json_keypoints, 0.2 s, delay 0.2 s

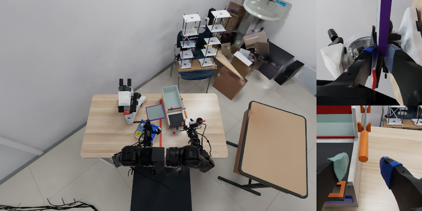R 352 -214 142, 97 17 -18, 17 -98 0, 39. L 316 95 208, 99 4 -14, -13 -6 -99, 9. Camera -167 -11 1354, 47 2 -88, 1 -100 -2
{"right": {"points": [236.0, -234.8, 164.0, 347.1, -185.3, 142.1, 357.3, -243.5, 142.3]}, "left": {"points": [196.8, 90.2, 224.3, 313.7, 94.3, 193.6, 317.5, 96.1, 222.3]}}

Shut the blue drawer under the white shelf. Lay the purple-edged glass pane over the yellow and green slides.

{"right": {"points": [236.7, -234.6, 164.4, 347.7, -184.8, 142.2, 358.1, -243.6, 142.5]}, "left": {"points": [135.0, 133.3, 197.1, 251.2, 143.7, 167.4, 254.4, 144.5, 187.1]}}
